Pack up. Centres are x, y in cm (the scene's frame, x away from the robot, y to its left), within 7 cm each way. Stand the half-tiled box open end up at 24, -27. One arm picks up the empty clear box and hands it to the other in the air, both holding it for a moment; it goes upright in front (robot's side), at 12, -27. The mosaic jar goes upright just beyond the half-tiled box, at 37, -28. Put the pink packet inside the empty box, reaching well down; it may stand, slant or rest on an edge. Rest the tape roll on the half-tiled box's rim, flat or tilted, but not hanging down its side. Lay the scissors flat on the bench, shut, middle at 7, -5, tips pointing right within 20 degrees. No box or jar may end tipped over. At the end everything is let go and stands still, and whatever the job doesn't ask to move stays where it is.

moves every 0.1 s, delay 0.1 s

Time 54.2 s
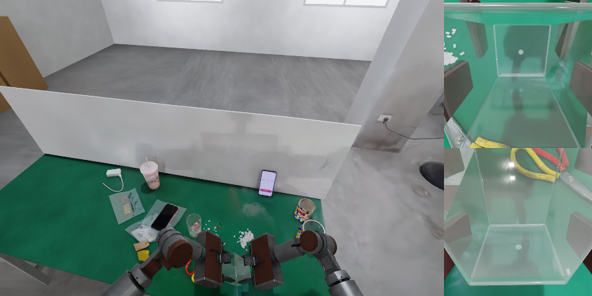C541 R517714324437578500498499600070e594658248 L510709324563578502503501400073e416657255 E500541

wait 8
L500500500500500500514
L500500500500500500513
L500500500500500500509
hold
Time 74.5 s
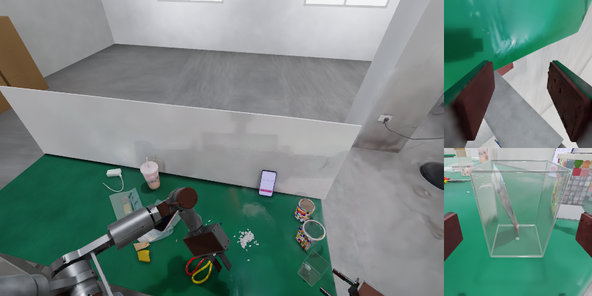C541 R598721320435520573575500566085e604655217 L504709324554571456575435486039e411639296 E500541

L507533511522501496500e502523463
L505529514524501496500e502523460
L501526516526501497500e501523456
L497521518527501498500e501521454
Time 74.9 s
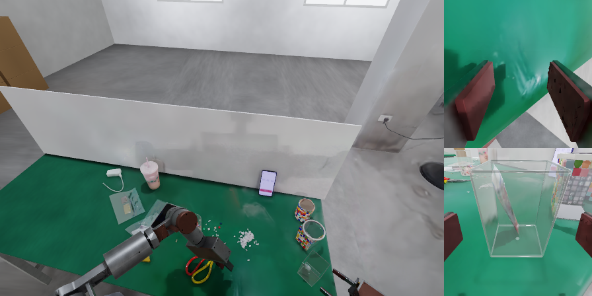C541 R598721320435520573575500566085e604655217 L506723331558580486570442459039e412649278 E500541

L494515518527501500500e501518453
L489510518527501501500e502515453
L485505517526501502500e501513453
L482501515524500504500e501510456
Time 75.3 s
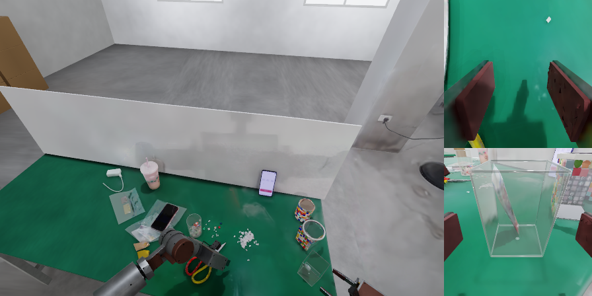C541 R598721320435520573575500566085e604655217 L502726339558581514569461439039e412656261 E500541

L481497513522501505500e502507460
L480495510520502505500e502504464
L481494508517501505500e501503468
L484495505513500505500e501501475
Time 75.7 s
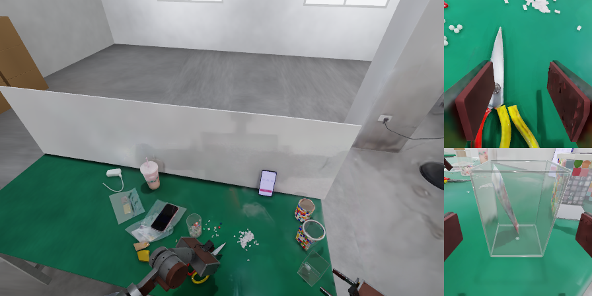C541 R598721320435520573575500566085e604655217 L494725344552576539570488429039e413659245 E500541

L488495503509500504500e501501481
L493497501505501502500e501500489
L497499501e500500496
hold
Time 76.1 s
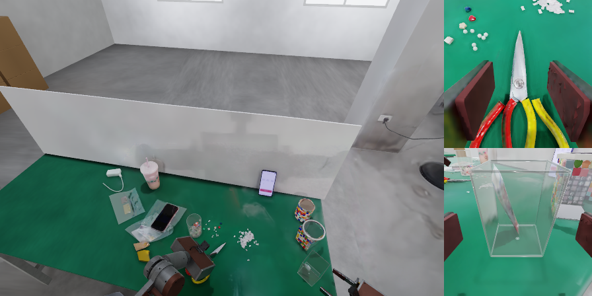C541 R598721320435520573575500566085e604655217 L490723346549573547569500428039e414659238 E500541

hold
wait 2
L500506500
L500512500
L501513501
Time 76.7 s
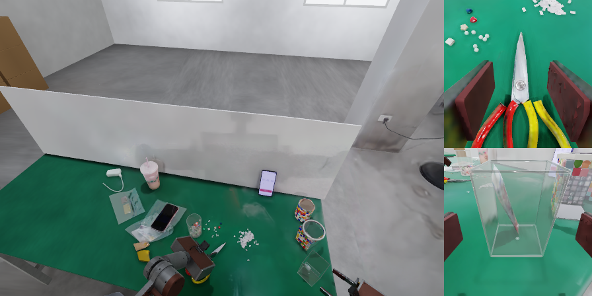C541 R598721320435520573575500566085e604655217 L490724346549573548570500428039e413659238 E500541

L501513500e489501510
L501512500e486501511
L499512501
L500509501
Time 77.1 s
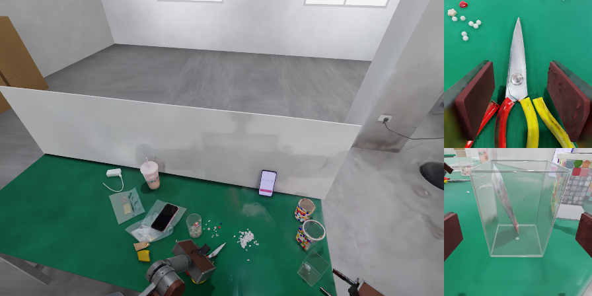C541 R598721320435520573575500566085e604655217 L490730346549573547569500428039e410659241 E500541

L502507502
L504506504e496500510
L504505504e494500512
L503504504
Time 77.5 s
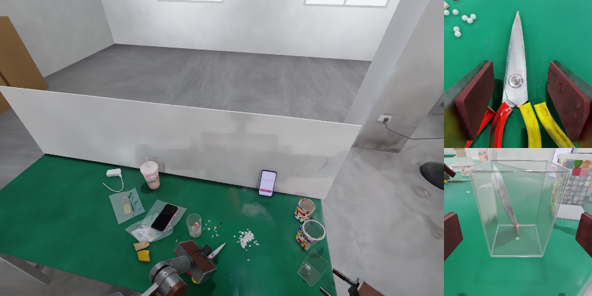C541 R598721320435520573575500566085e604655217 L492733346549573547570499428039e410659243 E500541

L503504503
L502503502
L502502502
L501501502500500500462e495500506
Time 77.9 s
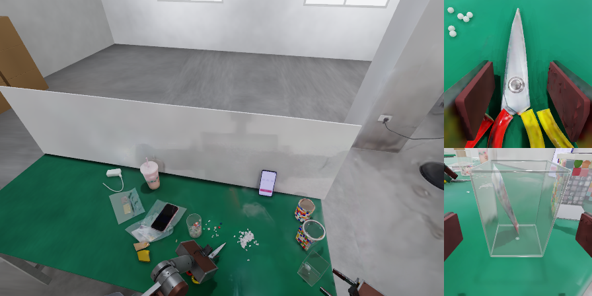C541 R598721320435520573575500566085e604655217 L492734347549573547569500428039e410659245 E500541

L500500501500500500462e494500505
L499501500500500501481
L500501500500500500483
L500500500500500500483
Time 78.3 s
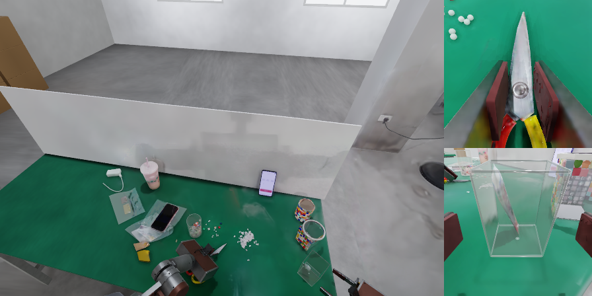C541 R598721320435520573575500566085e604655217 L493734348549573548570500428018e409659247 E500541

L500500500500500500483
L500494500
L500488500
L500487499
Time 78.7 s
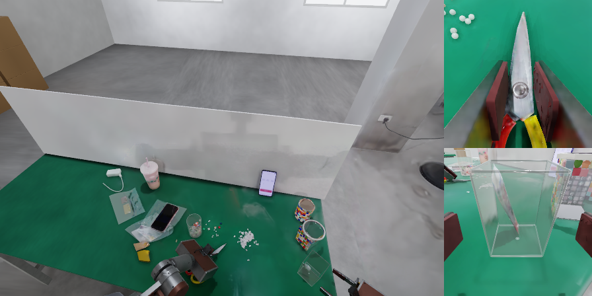C541 R598721320435520573575500566085e604655217 L492732348549573548569500428018e408659246 E500541

L500490500
L500496500e492500504
Le493500505
hold
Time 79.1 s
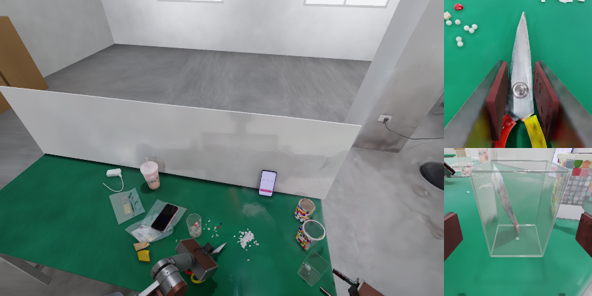C541 R598721320435520573575500566085e604655217 L493730347549573547570499428018e407659247 E500541

hold
hold
L506501498500502500490e501500503
L520501493499507500490e504499510
L537501486499513499490e508497518
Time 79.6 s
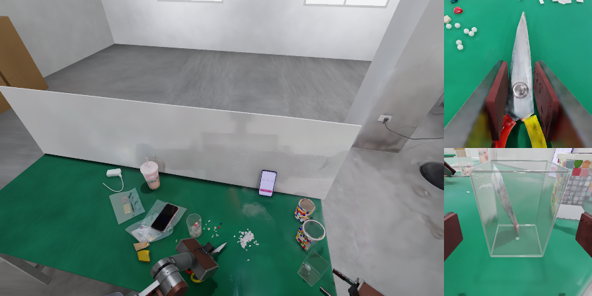C541 R598721320435520573575500566085e604655217 L495730347550573546567500426018e407659249 E500541

L552500480499518499490e513495526
L558499474499521499490e516493531
L558499470499523499490e518491534
L553498468499524499490e519489535
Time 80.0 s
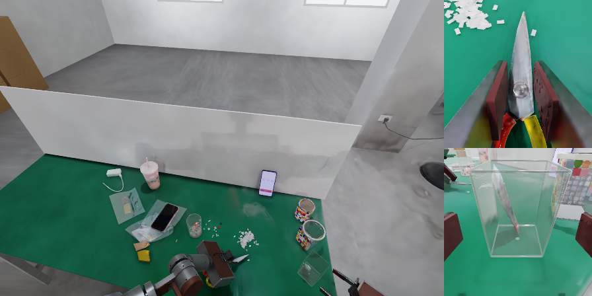C541 R598721320435520573575500566085e604655217 L517731337562573528543499410018e412656259 E500541

L546497469500523500490e518487533
L539496473501521500490e517487531
L529497477501518500490e515487526
L519498484501513500490e510490519
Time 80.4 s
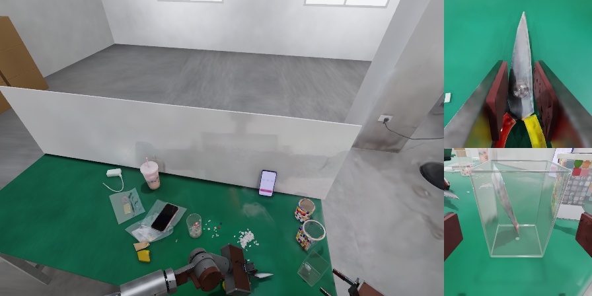C541 R598721320435520573575500566085e604655217 L536729324568573507510500401018e419652272 E500541

L510499491500507500490e506494511
L504499497e502498504
hold
hold
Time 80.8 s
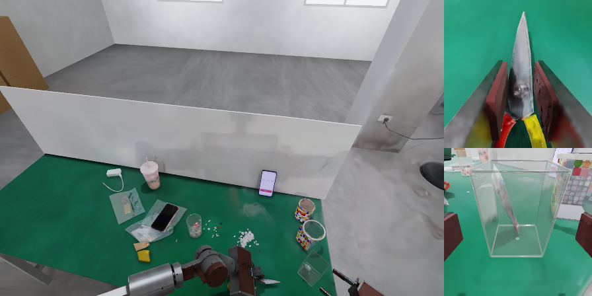C541 R598721320435520573575500566085e604655217 L540729321569573501501500400018e422649277 E500541

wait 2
L500506500
L500512500
L500511500e510502489
L500507500e510503487
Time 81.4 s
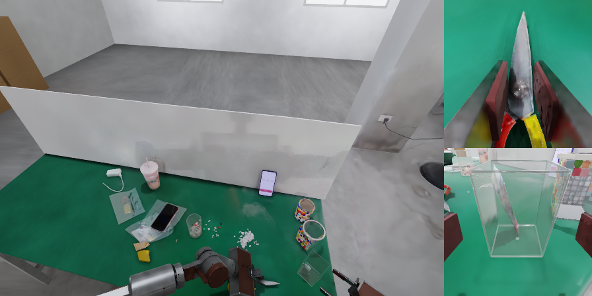C541 R598721320435520573575500566085e604655217 L539733321568573501500501400018e424649276 E500541

L501506498
L500503500500500500518
L500501500500500500518
L500501500500500500510
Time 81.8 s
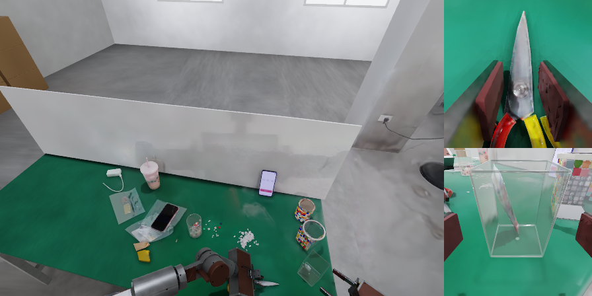C541 R598721320435520573575500566085e604655217 L539734321568573500500500400030e426649274 E500541

hold
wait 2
L499494500
L498488500
L498487500
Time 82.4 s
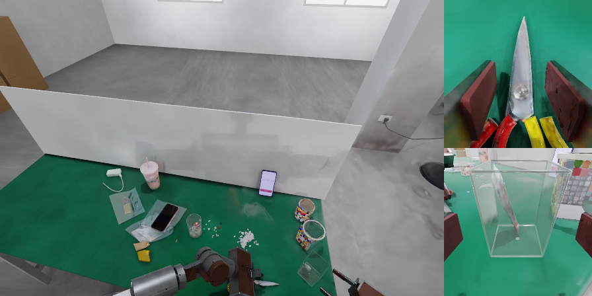C541 R598721320435520573575500566085e604655217 L540731321568573500501500400035e425650274 E500541

L497487500e496505491
L498493500e499504492
L498494499500499500540
L498488500500500500540
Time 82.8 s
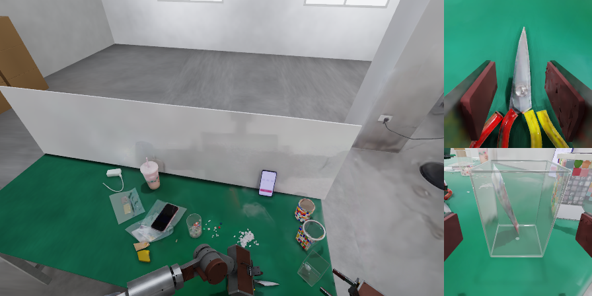C541 R598721320435520573575500566085e604655217 L539727321568573501501500400054e424651272 E500541

L498486500500500500531
L497487500500500500510
L497487500
L498487500
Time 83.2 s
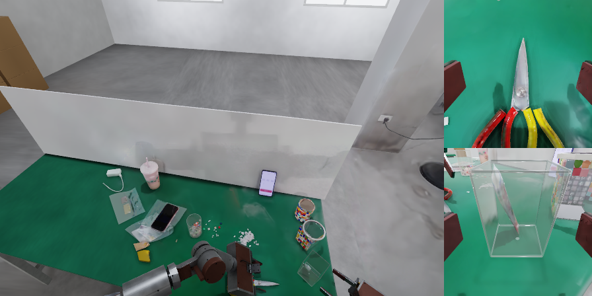C541 R598721320435520573575500566085e604655217 L538721321569573501501500400084e422651271 E500541

L499493500
hold
hold
hold
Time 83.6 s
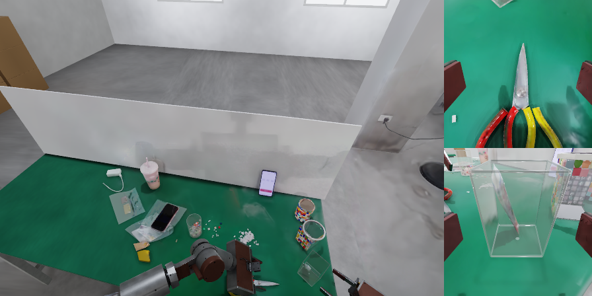C541 R598721320435520573575500566085e604655217 L538719321569573501501500400084e421652271 E500541

hold
hold
hold
hold
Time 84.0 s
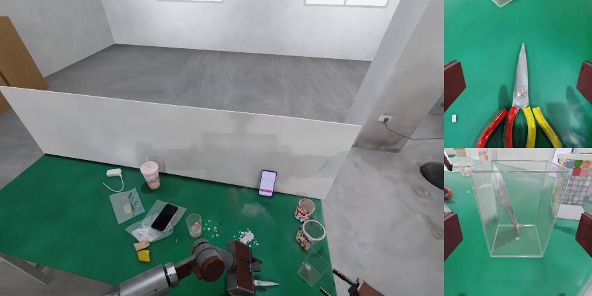C541 R598721320435520573575500566085e604655217 L538719321569573501501500400084e421652271 E500541

hold
hold
hold
hold
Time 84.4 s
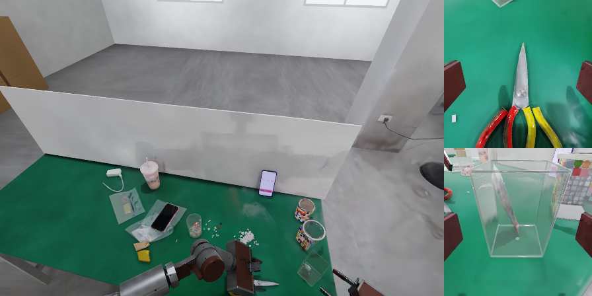C541 R598721320435520573575500566085e604655217 L538719321569573501501500400084e421652271 E500541

hold
hold
hold
hold
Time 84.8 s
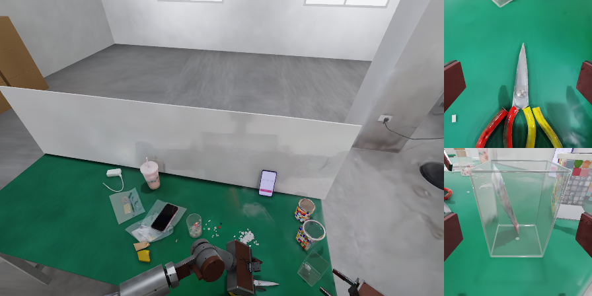C541 R598721320435520573575500566085e604655217 L538719321569573501501500400084e421652271 E500541

done
